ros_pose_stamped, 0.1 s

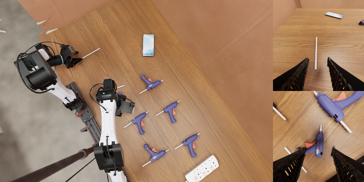R 203 112 71, 14 -16 -98, -70 -71 1, 61. L 136 516 65, 84 0 -55, 2 -100 2, 45. Camera 218 -18 999, 11 17 -98, 85 -52 1
right_pose: {position: {x: 0.2027, y: 0.1124, z: 0.0712}, orientation: {x: 0.920, y: -0.376, z: 0.097, w: 0.047}}
right_gripper: {position: 0.0614}
left_pose: {position: {x: 0.1358, y: 0.5164, z: 0.0655}, orientation: {x: 0.880, y: 0.012, z: 0.474, w: 0.005}}
left_gripper: {position: 0.0449}

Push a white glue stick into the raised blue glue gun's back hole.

right_pose: {position: {x: 0.2098, y: 0.1047, z: 0.0572}, orientation: {x: 0.918, y: -0.387, z: 0.077, w: 0.039}}
right_gripper: {position: 0.0624}
left_pose: {position: {x: 0.1432, y: 0.5215, z: 0.0517}, orientation: {x: 0.880, y: 0.004, z: 0.474, w: -0.022}}
left_gripper: {position: 0.0439}
